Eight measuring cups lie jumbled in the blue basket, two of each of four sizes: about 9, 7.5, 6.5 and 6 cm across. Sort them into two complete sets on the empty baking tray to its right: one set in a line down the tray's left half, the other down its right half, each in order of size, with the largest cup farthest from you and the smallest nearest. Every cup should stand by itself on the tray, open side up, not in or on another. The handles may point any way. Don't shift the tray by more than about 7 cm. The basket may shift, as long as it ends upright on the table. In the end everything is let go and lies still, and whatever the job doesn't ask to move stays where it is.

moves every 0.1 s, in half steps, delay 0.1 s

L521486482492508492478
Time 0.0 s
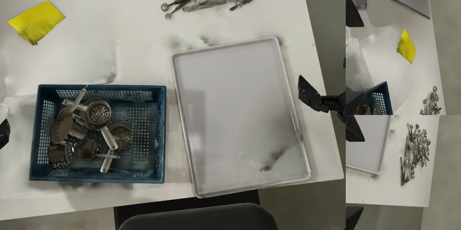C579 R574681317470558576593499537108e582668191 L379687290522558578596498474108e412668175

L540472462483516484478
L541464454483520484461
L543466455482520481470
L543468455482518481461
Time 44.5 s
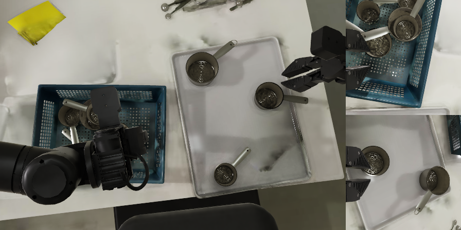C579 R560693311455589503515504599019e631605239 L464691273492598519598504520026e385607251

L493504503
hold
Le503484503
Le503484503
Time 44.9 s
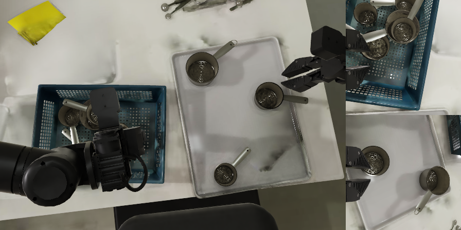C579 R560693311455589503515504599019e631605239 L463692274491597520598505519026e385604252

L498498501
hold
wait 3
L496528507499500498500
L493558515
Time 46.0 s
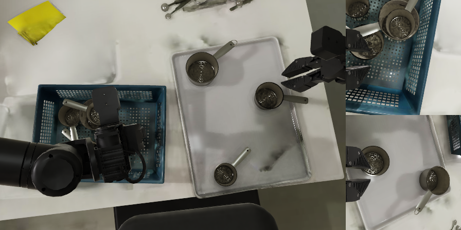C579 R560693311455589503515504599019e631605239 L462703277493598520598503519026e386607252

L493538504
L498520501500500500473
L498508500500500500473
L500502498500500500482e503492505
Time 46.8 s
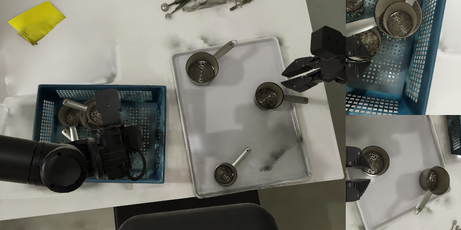C579 R560693311455589503515504599019e631605239 L461709278493598520598504519007e388609255

L535498498
L546498498
L545498502
L531480501
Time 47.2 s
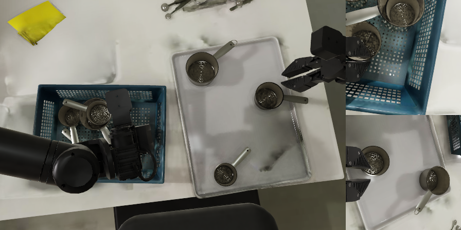C579 R560693311455589503515504599019e631605239 L468709278492598520598504519007e393610259

L518462500
L509428504e496452499
L505404505e488434491
L504388511
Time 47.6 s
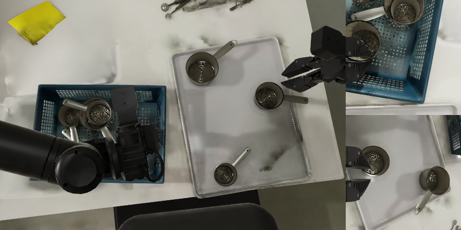C579 R560693311455589503515504599019e631605239 L471699276492598518598505519007e395606261

L504390509
L504432509
L504474509
hold
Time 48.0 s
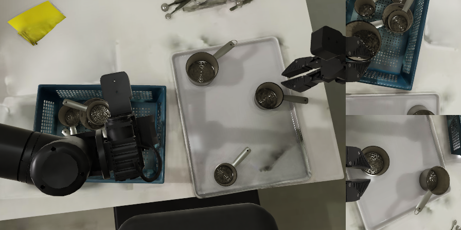C579 R560693311455589503515504599019e631605238 L471683278493598520598504519007e392597258

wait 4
R516500502 L529492509500510500494
R533500501 L556484517500520500494
R543500502 L570478526502524500494
R527502500 L543486520502514500494
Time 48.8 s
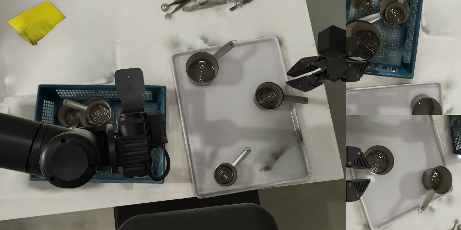C579 R564693311455589503514504599019e632605236 L478681279494598520599504510007e396595261

R525502500 L545500519500514498494
R533500497 L557512519498520500494e551492530
R543502500 L568516524500524500494e562494535
R527502500 L541510518501514502494
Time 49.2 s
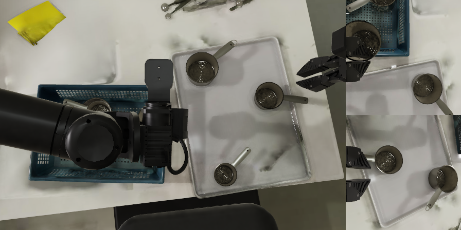C579 R571693311455589503514504599019e632606233 L489681283497598520600504496007e405594267

R508502500 L540514515500512502494
L556522517500518500494
L565528521500522500494
L540520513500514500494
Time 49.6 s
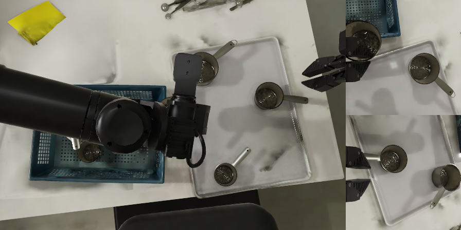C579 R573693311455589503515504599019e633606232 L499684286499598521598505483007e415594272

L540520515500512500494
L556526517498520501494
L565530521498522501494e553540518
L539518517500512500494e528542511
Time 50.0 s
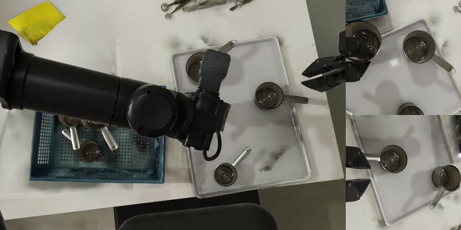C579 R573693311455589503515504599019e633606232 L510688289501598521595505470007e424596275

L535530508498510500494
L542542512500514500494
L540548511500514500494
L521530507500506502494e518540502
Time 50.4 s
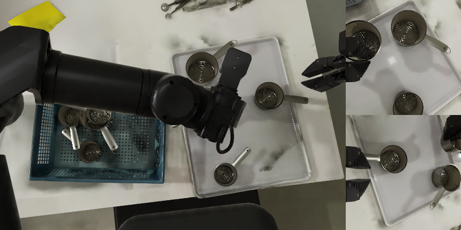C579 R573693311455589503515504599019e633606232 L518695292504598521592505460007e431602277

L507530504e504548501
L511534498499502498494
L505534497
L503528497
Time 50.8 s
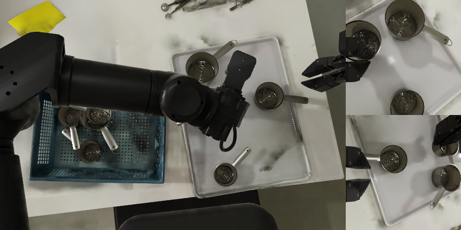C579 R573693311455589503515504599019e633606232 L520701293504598521591505458007e434609277

L502524499e501536496
L502520499e499538496
L505516497
L502510499
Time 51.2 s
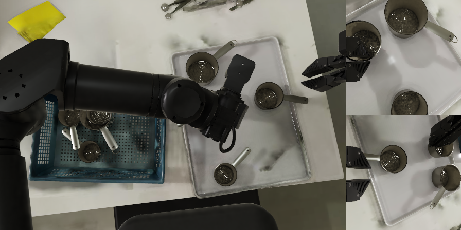C579 R573693311455589503515504599019e633606232 L521705293504598521590506458007e434614277

L502510500
L502514499
L500516498e499526496
L501512496e497528495
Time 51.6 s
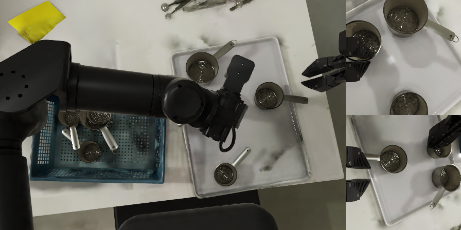C579 R573693311455589503515504599019e633606232 L521706294504598521590506458007e434616277

L501506496498500500515
L502502500498500500515
L500502500498500500513
L502502499500500500505
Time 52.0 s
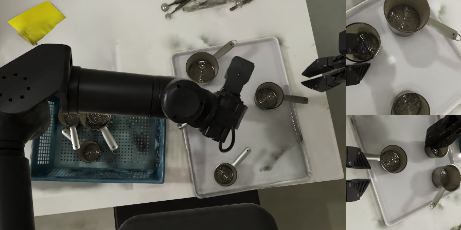C579 R573693311455589503515504599019e633606232 L521708293504598520590505458018e434619276

hold
hold
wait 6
L497468493
L495436487
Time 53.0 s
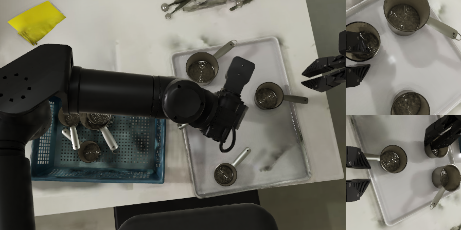C579 R573693311455589503515504599019e633606232 L521707293503598520590506458020e433618276

L474434496500512502500
L448452502499524506500
L449470507499518506500
L449478507499520506500
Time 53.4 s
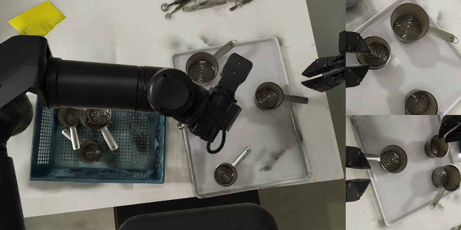C579 R573693311455589503515504599019e633606232 L514697291502598518585508448020e428611276

L437484504498526508500
L444488510499520506500
L445490506499522506505
L433488505498526508505
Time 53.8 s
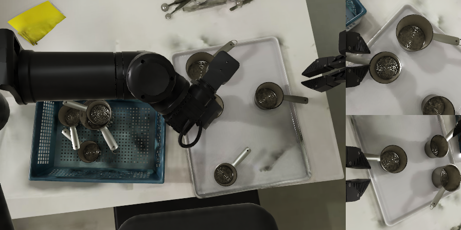C579 R573693311455589503515504599019e633606232 L503694291501599516575510435021e421606275

L443488507498520508500
L445488508498520508500e474496490
L435488508496526507500e470498489
L449490507497520505500
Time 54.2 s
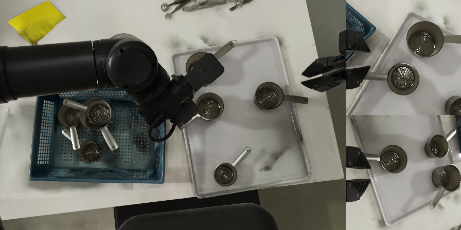C579 R573693311455589503515504599019e633606232 L490693291497599514561513422025e416603273

L449488507499520506505
L437486504496526507505
L445486506497520505500
L449486507499520506500
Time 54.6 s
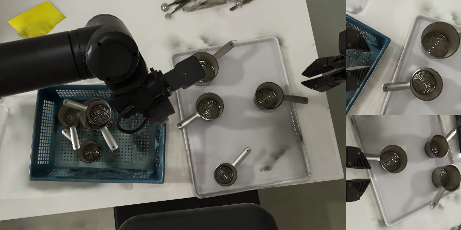C579 R573693311455589503515504599019e633606232 L478691292495599512546513412029e411602271

L438488502496526507500e473494485
L451490501497520505500e475488486
L450484503499520506500
L438486502498528508500
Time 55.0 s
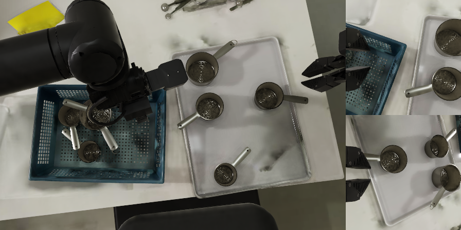C579 R573693311455589503515504599019e633606232 L467689293491599511530513406029e406601268

L451486499497522503500
L445484498499524506506e460456468
L431488498498528510506e458434460
L441490497498522510505
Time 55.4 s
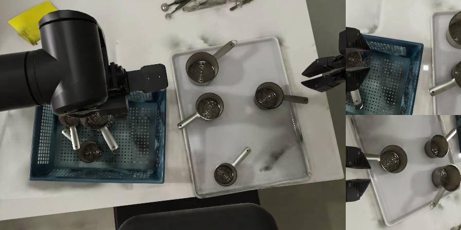C579 R573693311455589503515504599019e633606232 L456687294490599511513513402032e399595263

L437490496496522509500
L430488500496526509500
L437490498498520510500
L439492496498520508500
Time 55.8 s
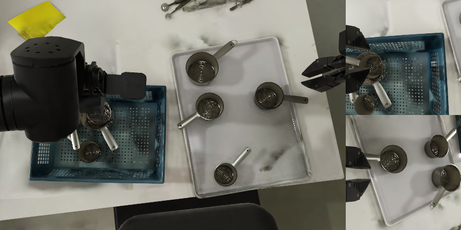C579 R573693311455589503515504599019e633606232 L444685294486598511494511401035e393583255

L438490500496522507500
L439492498496518507500
L465494500499508506500
L473506500499504504500
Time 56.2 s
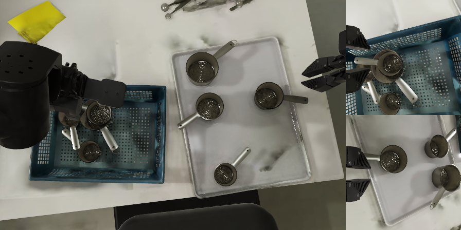C579 R573693311455589503515504599019e633606232 L434684295483598512479508403035e389577247

L477512503500508502500
L473516500498506501500
L479512503500504502500
L483508502
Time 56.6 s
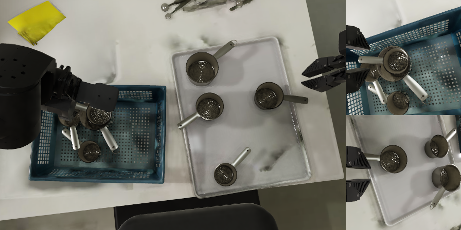C579 R573693311455589503515504599019e633606232 L429686295482598512474507404035e387577245

L487506501500502502500
L487504503
L489504504500502502500
L489504504500502500500
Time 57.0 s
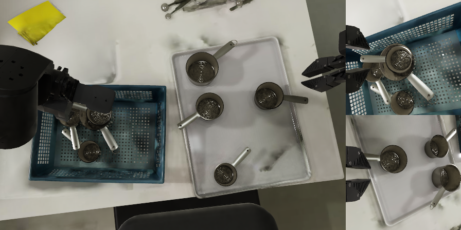C579 R573693311455589503515504599019e633606232 L427688295482597512471507404035e387577245

L489504504500502500500
L489502502
L496500501
hold
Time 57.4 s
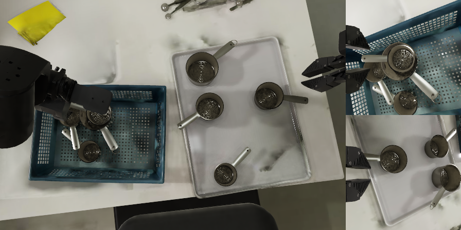C579 R573693311455589503515504599019e633606232 L425689295482597512470506405035e386577244

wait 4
L492528506
L488556509
L485566501498500501500
L490556500
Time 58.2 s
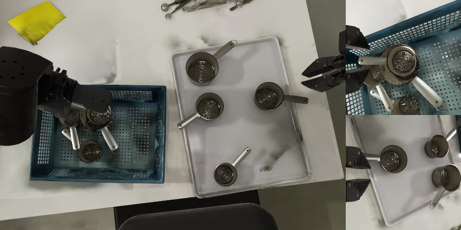C579 R573693311455589503515504599019e633606232 L424695297482597513470508405035e387580246

L491548502
L494530499498500501464
L497512497498500501464
L500502500500502500474e495508497
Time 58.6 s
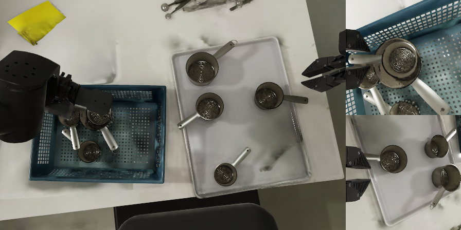C579 R573693311455589503515504599019e633606232 L422703298481597512470506405022e387584250

L500500500500500500482e493508496
L503502497500500500482
L503502497500500500482
L502480499
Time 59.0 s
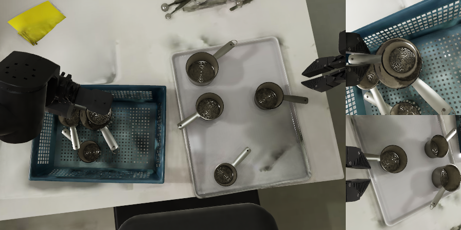C579 R573693311455589503515504599019e633606232 L422703298480597513470507405018e387585249

L500460498
L501428502
L500410500
L501400506
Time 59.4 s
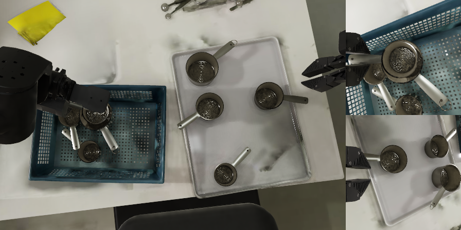C579 R573693311455589503515504599019e633606232 L422693297480597512471505405018e386580245

L501400504e482472453
L501440504e486490470
L505480505
hold
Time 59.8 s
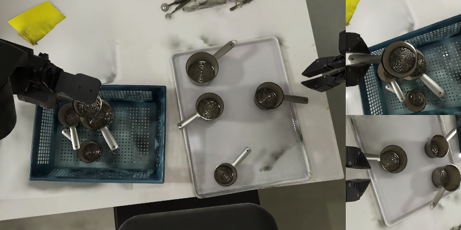C579 R573693311455589503515504599019e633606232 L422677298480597513471506405018e383575238

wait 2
L529494490499496498490
L556488480499490496490
L567484478499490496490
L569490477499488496490
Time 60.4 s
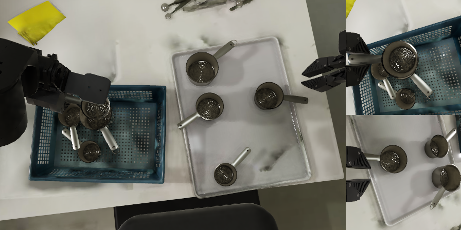C579 R573693311455589503515504599019e633606232 L429676295482598510476506403018e386575242

L570498479499488496490
L571502477497490495490
L571508477499490496490e531538554
L570514479499490496490e534550559
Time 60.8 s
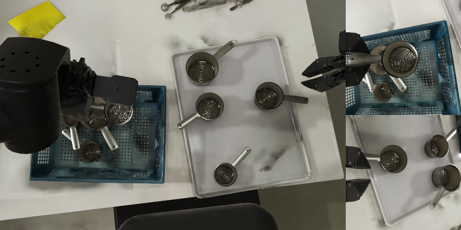C579 R573693311455589503515504599019e633606232 L442675290484598508486505401018e392577251

L573520476497490495490
L571520477497488495490
L573520476497488493490
L573522478497488493490e556522544
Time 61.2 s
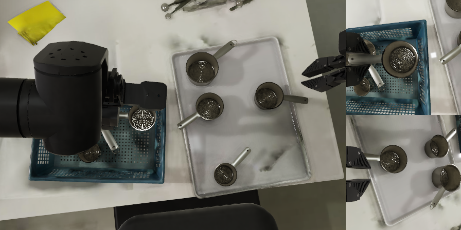C579 R573693311455589503515504599019e633606232 L456679284485599505495504400018e400588262

L570518481499488494490
L567518487499486496490
L566520482497486495490
L566522482497486495490e556462515
